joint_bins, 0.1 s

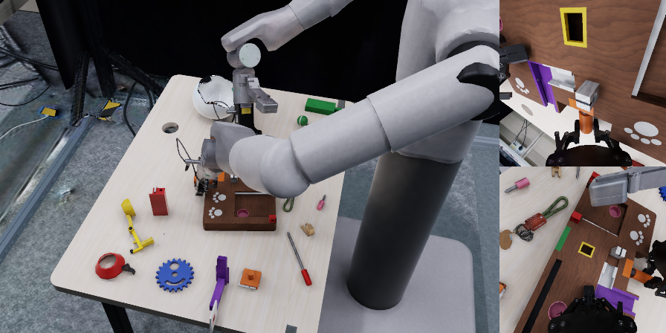R joints 51 22 -85 -49 1 -27 52, 405 -61 42, -16 56 -82, 78 57 24, 0. L joints -63 22 111 -63 34 -4 -18, 503 38 24, 38 -41 -83, -19 84 -50, 22. Camera 167 853 984, 17 -67 -72, -97 -24 0

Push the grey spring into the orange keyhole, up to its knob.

128 128 128 128 128 128 128 2 128 128 128 128 128 128 128 134
